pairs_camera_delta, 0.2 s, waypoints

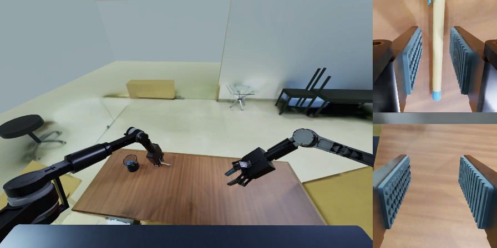R 210 267 618, -57 64 52, 1 -62 78, 40. L -182 281 921, 11 60 79, 25 -79 56, 23. Base. Camera 820, -1 -78 -63

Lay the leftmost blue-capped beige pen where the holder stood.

R: position x=+0 y=+0 z=+0 rotation rx=-0.1 ry=+0.1 rz=+0.0 grip=+3 | L: position x=+1 y=-6 z=-9 rotation rx=-0.4 ry=+0.2 rz=+0.1 grip=+6 | base forward=+0 left=+0 turn_left=+0.0
